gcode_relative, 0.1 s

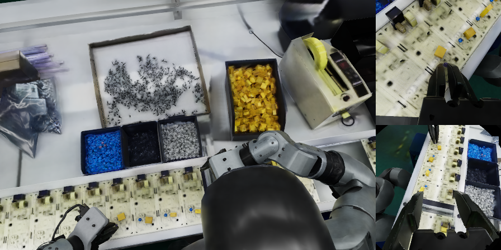R 170 16 180, -18 72 -67, 97 25 0, 49. L 101 262 79, 30 -56 -77, -76 -63 16, 6. Camera 64 81 798, 37 -5 -93, -13 -99 0

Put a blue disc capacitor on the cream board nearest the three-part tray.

T1 G91 G1 X0.0 Y0.0 Z0.0 A0.0 B0.0 C0.0 S49.7
T2 G91 G1 X0.0 Y0.9 Z0.0 A0.2 B-0.1 C0.0 S19.9
